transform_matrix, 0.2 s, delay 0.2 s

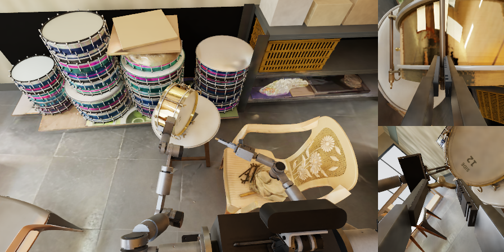R 533 15 369, 54 84 -1, 57 -37 -74, 31. L 688 287 332, 83 -7 -55, 50 -32 80, 5. Camera -46 230 1328, 58 -4 -81, -7 -100 1
right matrix: 0.623 0.567 0.538 0.533 -0.392 -0.369 0.843 0.015 0.677 -0.736 -0.007 0.369; gripper: 0.031
left matrix: 0.230 0.501 0.834 0.688 0.945 -0.321 -0.068 0.287 0.233 0.804 -0.547 0.332; gripper: 0.005

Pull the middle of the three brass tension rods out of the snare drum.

right matrix: 0.623 0.569 0.537 0.533 -0.391 -0.368 0.844 0.015 0.677 -0.736 -0.007 0.369; gripper: 0.000
left matrix: 0.230 0.501 0.834 0.699 0.945 -0.319 -0.068 0.306 0.232 0.804 -0.547 0.330; gripper: 0.004
